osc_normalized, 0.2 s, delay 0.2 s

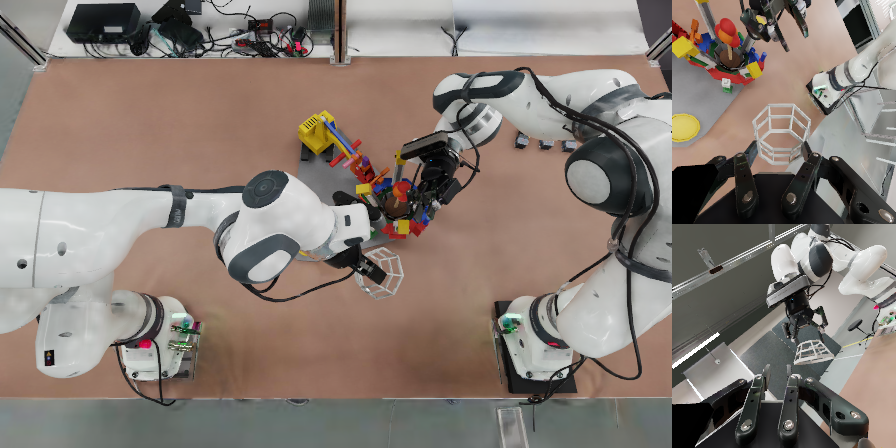R 203 -173 333, -89 38 25, 10 70 -71, 27. L 80 -46 316, -13 -49 -86, -58 -66 47, 69. Camera -83 20 1058, 34 0 -94, 0 -100 0

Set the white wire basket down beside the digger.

[0.000, 0.000, 0.000, 0.000, 0.000, 0.000, 0.35, 0.064, -0.052, 0.015, -0.089, 0.059, 0.198, 0.32]
